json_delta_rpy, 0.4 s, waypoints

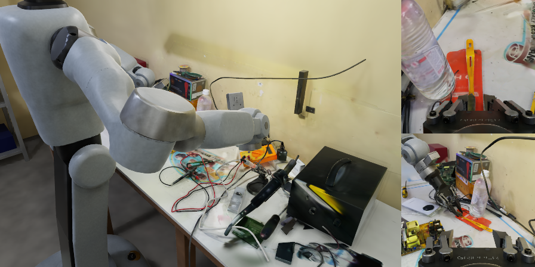R 396 -238 214, 39 83 -41, 91 -42 0, 60. L 495 72 26, 38 -56 -74, -89 -43 -14, 25. Camera -217 -922 684, 54 68 -49, 78 -62 0

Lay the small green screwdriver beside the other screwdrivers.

{"right": {"position": {"x": -0.3, "y": 0.0, "z": -0.2}, "rotation": {"roll": -0.1, "pitch": 0.0, "yaw": -0.1}}, "left": {"position": {"x": -26.6, "y": -10.4, "z": 51.7}, "rotation": {"roll": 0.0, "pitch": 1.1, "yaw": 3.6}, "grip": 0.26}}
